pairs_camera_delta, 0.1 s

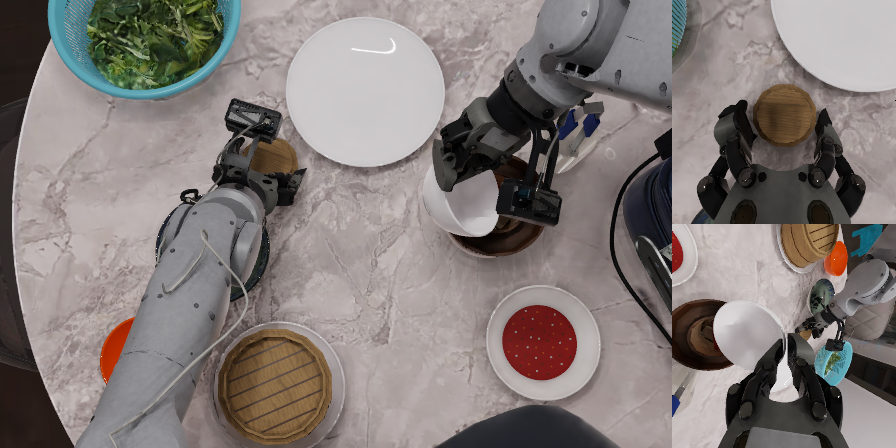R 125 -55 974, -52 56 65, -84 -19 -51, 5. L -95 -84 1184, 19 -45 87, 96 29 -6, 86. Camera 1153, 0 -22 -98

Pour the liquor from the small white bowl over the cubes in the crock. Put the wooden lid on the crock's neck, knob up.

R: position x=+21 y=-8 z=-7 rotation rx=-1.3 ry=-10.5 rz=+5.9 grip=-5 | L: grip=-20
